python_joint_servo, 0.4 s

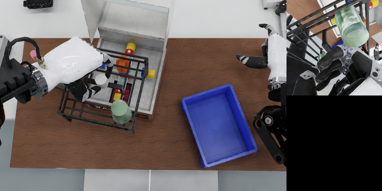R joints 22 -22 56 72 -101 -17 -25, 546 -259 128, 64 66 -39, 77 -55 33, 92, tips -57 91 190, -56 196 199, -63 120 151, -83 124 141, -103 129 132. L joints -51 49 -51 -114 77 -40 21, 364 110 322, -22 -49 -84, 82 -56 11, 23, tips 36 115 188, 39 175 198, 43 127 147, 64 131 139, 85 135 132. Camera 159 4 976, 26 3 -96, 2 -100 -3
right.servo_j([0.386, -0.391, 0.985, 1.261, -1.760, -0.299, -0.430])
right.gripper.move(0.092)
right.move_thumb(-0.057, 0.091, 0.190)
right.move_index(-0.056, 0.196, 0.199)
right.move_middle(-0.063, 0.120, 0.151)
right.move_ring(-0.083, 0.124, 0.141)
right.move_little(-0.103, 0.129, 0.132)
left.servo_j([-0.897, 0.854, -0.889, -1.983, 1.345, -0.699, 0.358])
left.gripper.move(0.023)
left.move_thumb(0.036, 0.115, 0.188)
left.move_index(0.039, 0.175, 0.198)
left.move_middle(0.043, 0.127, 0.147)
left.move_ring(0.064, 0.131, 0.139)
left.move_little(0.085, 0.135, 0.132)

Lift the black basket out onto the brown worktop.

left.servo_j([-0.722, 1.083, -0.983, -2.117, 1.321, -0.602, 0.259])
left.gripper.move(0.000)
